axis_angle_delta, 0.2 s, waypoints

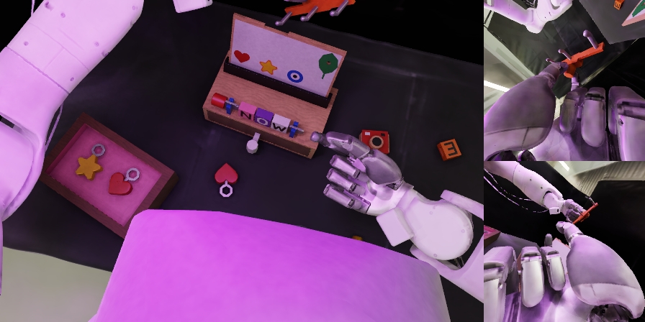R 399 -51 211, 16 81 57, -16 -55 82, 23, tips -47 -79 197, -44 -109 196, -26 -77 97, -6 -78 92, 12 -86 82. L 546 12 342, -38 -85 -37, 92 -39 -5, 15, tips -43 84 192, -42 110 193, -27 81 94, -5 83 90, 13 89 80. Camera 174 24 794, 27 6 -96, 21 -98 0

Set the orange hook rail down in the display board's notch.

right position: 0.0 0.0 0.0; gripper: 2.5; index: 0.0 0.0 0.0
left position: 0.8 -0.6 -3.5; rotation: 1.00 0.02 0.05 12.4; gripper: 0.0; index: 0.0 0.0 0.0; middle: 0.0 0.0 0.0
